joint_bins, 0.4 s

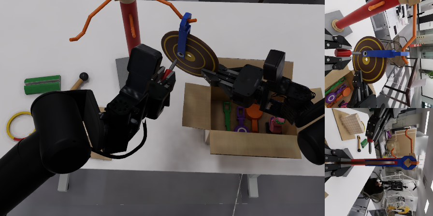R joints -33 -38 51 -83 -41 -2 31, 530 -44 203, 42 89 -21, 91 -43 0, 5. L joints -22 35 -35 -126 64 50 41, 485 57 246, 79 -34 -51, -40 -92 0, 18. Camera 137 33 861, 40 4 -91, 9 -100 0

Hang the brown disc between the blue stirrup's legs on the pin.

125 134 129 132 130 130 127 0 128 128 128 128 128 128 128 0
